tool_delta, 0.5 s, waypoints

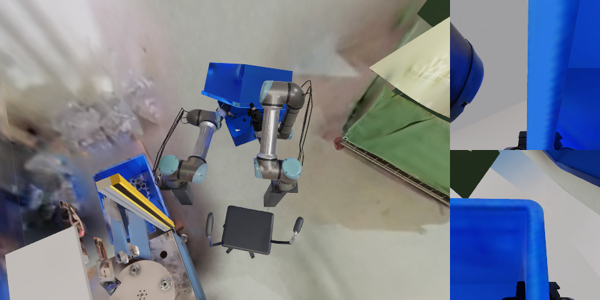R 89 1716 1240, 60 -25 76, -50 63 60, 22. L 146 1299 864, -40 -78 48, -48 63 61, 22. Camera 2193, 0 91 41, 100 0 0

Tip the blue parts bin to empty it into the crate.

R499502506491508494478 L545506557490507507478
